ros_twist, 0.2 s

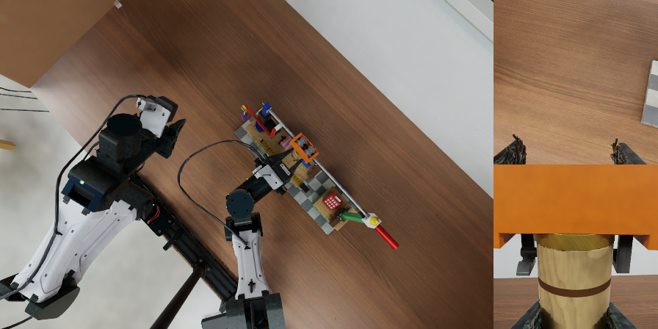R 384 47 215, 100 -9 3, -9 -100 1, 29. L 235 310 229, 75 21 -62, 26 -97 0, 44. Camera 236 56 911, 7 8 -99, 72 -69 -1

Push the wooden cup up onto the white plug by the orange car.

right_twist: {linear: {x: 0.001, y: -0.001, z: 0.009}, angular: {x: 0.02, y: -0.02, z: -0.02}}
right_gripper: {position: 0.000}
left_twist: {linear: {x: 0.000, y: 0.000, z: 0.000}, angular: {x: 0.00, y: 0.00, z: 0.00}}
left_gripper: {position: 0.045}
